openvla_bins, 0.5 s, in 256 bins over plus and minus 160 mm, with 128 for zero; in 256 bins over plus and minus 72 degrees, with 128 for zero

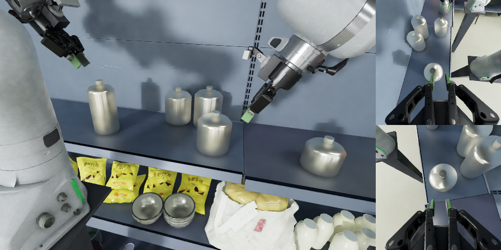R 171 -31 564, -49 70 52, 37 -37 85, 35. L -337 -198 619, 60 75 27, -12 42 -90, 35. Camera 379, 3 -89 -46

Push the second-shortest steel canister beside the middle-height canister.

122 176 154 128 128 128 102 128 128 128 128 128 128 103
